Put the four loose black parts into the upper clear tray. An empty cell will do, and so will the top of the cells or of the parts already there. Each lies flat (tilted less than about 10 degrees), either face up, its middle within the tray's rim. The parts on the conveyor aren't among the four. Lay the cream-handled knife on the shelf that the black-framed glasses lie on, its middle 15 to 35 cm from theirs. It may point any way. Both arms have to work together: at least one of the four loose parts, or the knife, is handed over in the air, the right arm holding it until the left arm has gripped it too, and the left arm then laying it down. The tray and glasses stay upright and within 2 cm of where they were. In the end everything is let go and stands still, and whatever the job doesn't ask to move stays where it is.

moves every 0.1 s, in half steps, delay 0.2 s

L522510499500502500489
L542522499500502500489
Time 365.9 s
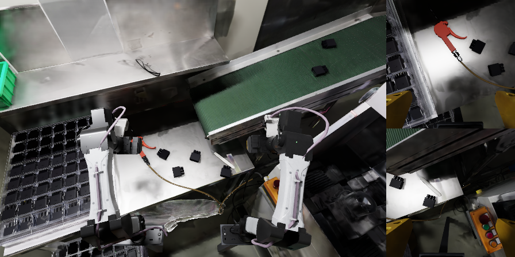C555 R573670352501587550600498501094 L436677351502590543600498501094

L562528498502502500494
L566522496506500501500
L566520494508498501500
L564522494508494501500
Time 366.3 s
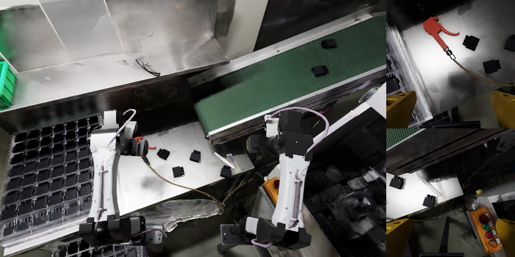C555 R573670352501587550600498501094 L446683352505591540600497494083

L564526494508494501500
L564524496508492501500
L562524496506492501500
L560524496508492501500
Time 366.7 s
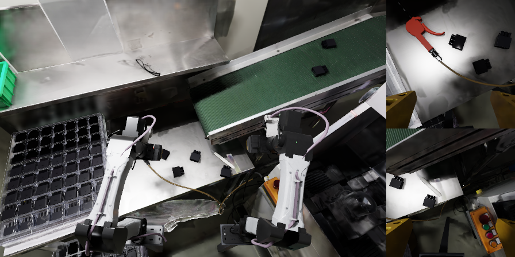C555 R573670352501587550600498501094 L459690351506591541599498490083

L560524498508492501500
L560526498508492501500
L561526500508492499500
L561530502506492501500
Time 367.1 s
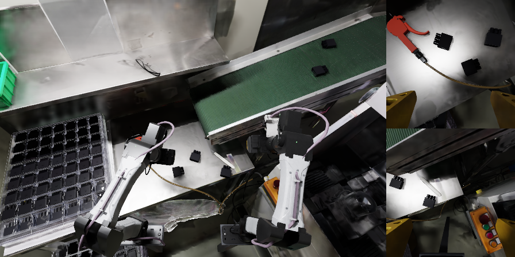C555 R573670352501587550600498501094 L471695350506590543599499487083

L561534504504494501500
L563538504502494502500
L563538504502494502500
L565536504504494501500
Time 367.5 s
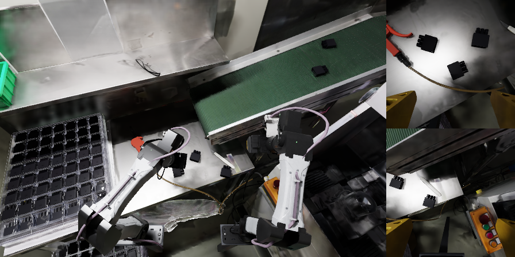C555 R573670352501587550600498501094 L483701350507590544599500485083

L565536506504494501500
L565536504504496501500
L565536504504496501500
L565536504506496501500
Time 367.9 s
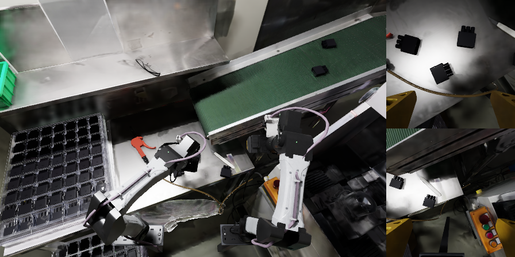C555 R573670352501587550600498501094 L496707349507590544598500483083

L567536506506496499500
L567534508506496499500
L569532507506498499500
L574526509508498499500
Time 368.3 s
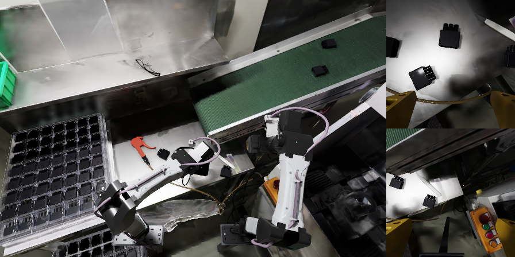C555 R573670352501587550600498501094 L507715349508590544598501480083

L580518512510498497500
L583510516511498495500
L583510516511498495500
L585512515509500495500
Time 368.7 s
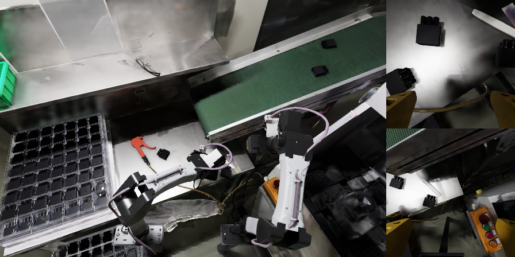C555 R573670352501587550600498501094 L518723348507590543597503478083

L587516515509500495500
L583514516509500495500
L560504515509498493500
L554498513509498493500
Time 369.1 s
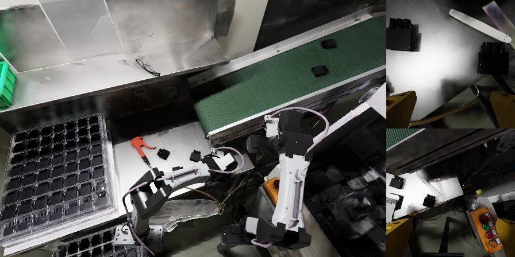C555 R573670352501587550600498501094 L530729348507590544597504475083

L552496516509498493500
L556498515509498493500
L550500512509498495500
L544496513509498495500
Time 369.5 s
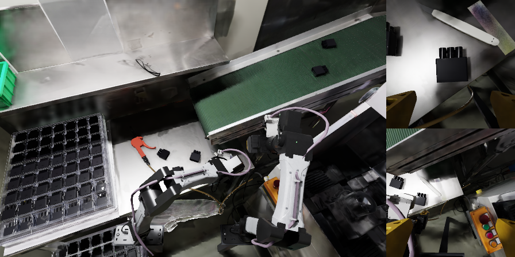C555 R573670352501587550600498501094 L537732348509589544597504474083

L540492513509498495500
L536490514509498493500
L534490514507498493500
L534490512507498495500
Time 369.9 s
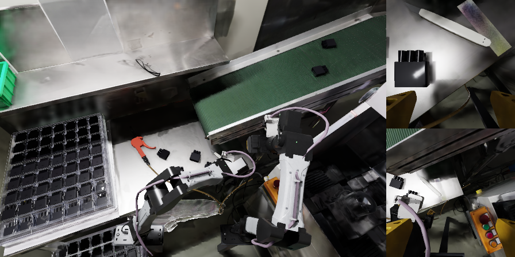C555 R573670352501587550600498501094 L541735348509589545596504473083

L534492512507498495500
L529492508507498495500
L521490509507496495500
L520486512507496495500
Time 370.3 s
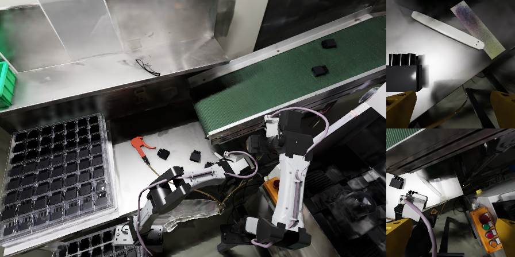C555 R573670352501587550600498501094 L543736348509589545596504473083

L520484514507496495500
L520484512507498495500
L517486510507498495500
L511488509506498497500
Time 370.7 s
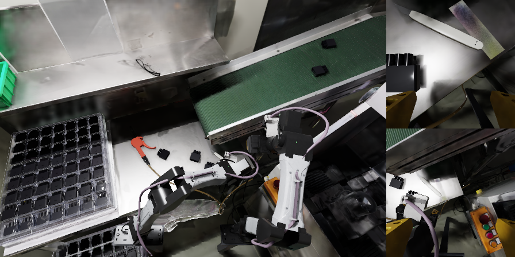C555 R573670352501587550600498501094 L544735349510588546596503473083

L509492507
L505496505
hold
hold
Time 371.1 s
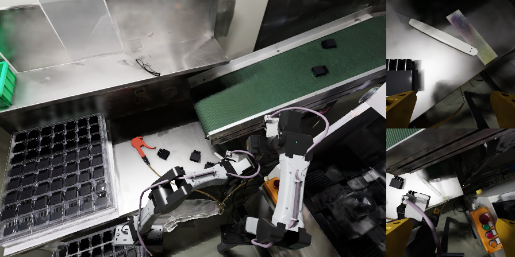C555 R573670352501587550600498501094 L546734350510587548597503474083

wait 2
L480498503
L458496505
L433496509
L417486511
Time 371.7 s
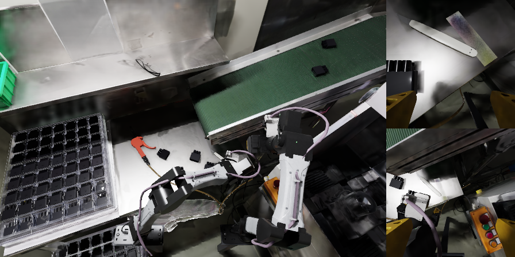C555 R573670352501587550600498501094 L545735350511587549597503474083

L437470514
L447468509
L452476500498504496500
L449482498496504499500
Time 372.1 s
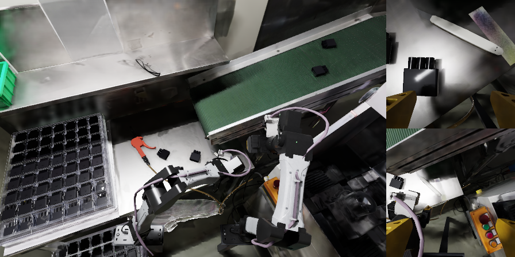C555 R573670352501587550600498501094 L536735352509586550597504476083

L456482502498504496500
L462482501498506496500
L466484498498506496500
L467484498498504496500
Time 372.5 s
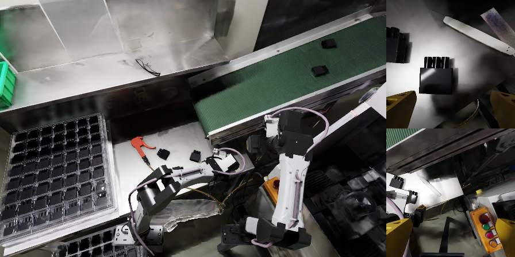C555 R573670352501587550600498501094 L530734353508587549597504476083

L469486496498504496500
L469484496498504496500
L471486496498504496500
L477484497498504496500
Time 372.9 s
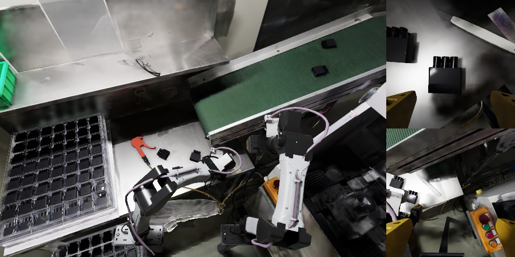C555 R573670352501587550600498501094 L527734353508587549597504476083

L481486496498504496500
L485488494498504496500
L485488494498504496500
L485488494
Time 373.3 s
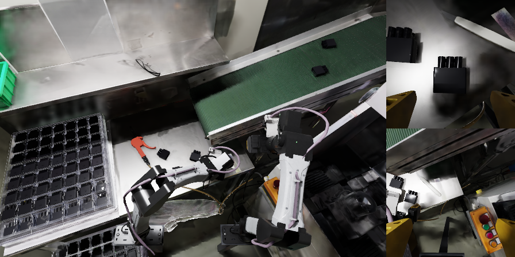C555 R573670352501587550600498501094 L526733354508587549597504476083

L485488494
L489488495
L494494497
L498500496
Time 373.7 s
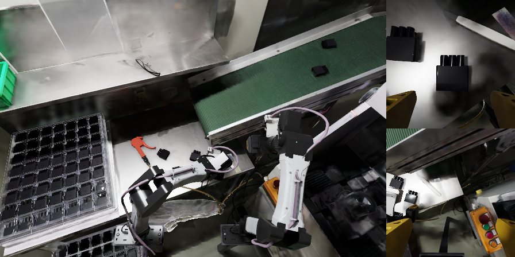C555 R573670352501587550600498501094 L525732353510587548597503475083

L498502498
hold
hold
hold
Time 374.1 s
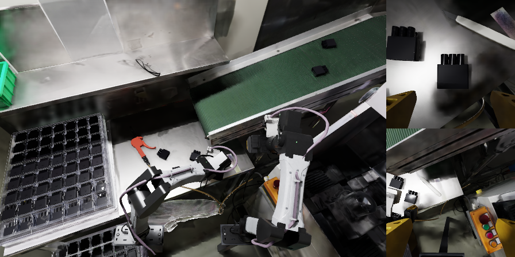C555 R573670352501587550600498501094 L524732353511587547597502474083

L501518510
L506536519
L504536516
L499554510497498506500
L499564508495498509500
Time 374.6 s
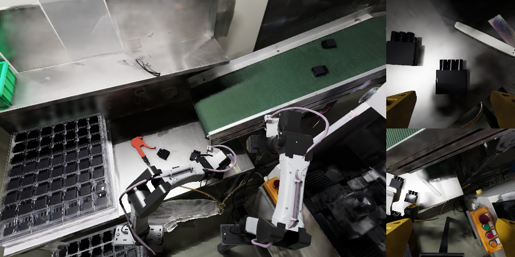C555 R573670352501587550600498501094 L526732356513586550597500475083

L499568510493500509500
L497564510493500509500
L497556506495500507500
L499552504495500507500
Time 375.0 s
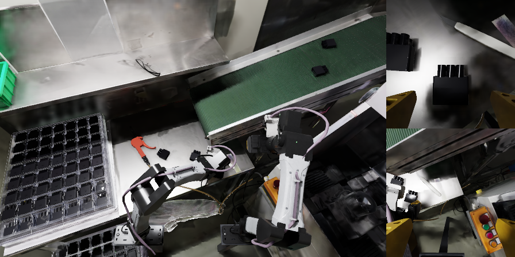C555 R573670352501587550600498501094 L526737358513586550597500475083

L498552502495500509500
L496552502495500509500
L497550504495500507500
L496546502495500507500
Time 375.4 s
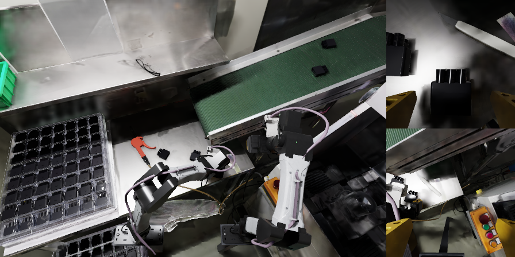C555 R573670352501587550600498501094 L527740359513586550597500475083

L494542501495500507500
L496538497495500509500
L496536497495500507500
L496536497495500507500
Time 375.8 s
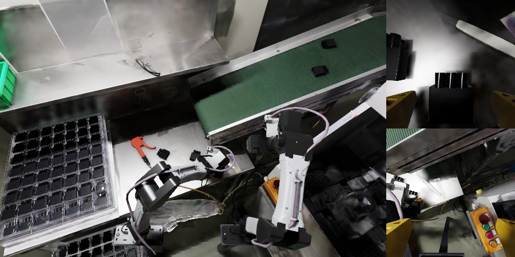C555 R573670352501587550600498501094 L527741360513586550597500476083

L496534497495500507500
L496528497495500507500
L498514498
L500504500
